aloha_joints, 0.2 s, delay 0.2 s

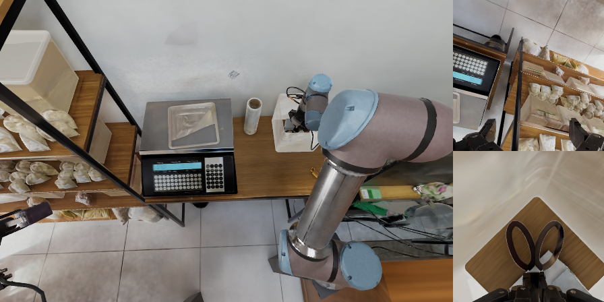R joints 56 -59 111 -142 -90 33, 537 -507 73, 0 0 -100, 92 40 0, 12. L joints 72 -125 111 -103 -81 -15, 381 365 536, 48 1 -88, 1 100 2, 87. Camera 144 19 1018, 40 -17 -90, -39 -92 0
[1.250, -2.188, 1.945, -1.799, -1.405, -0.260, 1.00, 0.980, -1.036, 1.944, -2.476, -1.562, 0.579, 0.14]

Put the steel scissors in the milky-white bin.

[1.250, -2.188, 1.945, -1.799, -1.405, -0.260, 1.00, 0.980, -0.998, 1.950, -2.518, -1.562, 0.579, 0.00]
